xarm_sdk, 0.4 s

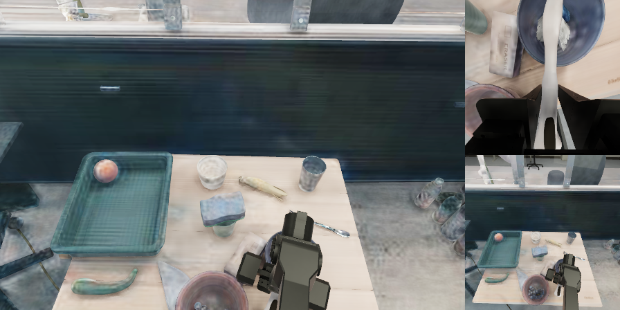R 388 -116 96, 16 -1 -99, -38 -92 -5, 20. Camera 135 12 828, 67 -4 -74, -3 -100 2
arm.set_servo_cartesian([387.9, -115.7, 96.3, -177.3, -8.6, -22.8])
arm.set_gripper_position(200)

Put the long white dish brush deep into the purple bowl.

arm.set_servo_cartesian([387.4, -115.6, 87.7, -177.4, -8.6, -22.9])
arm.set_gripper_position(0)
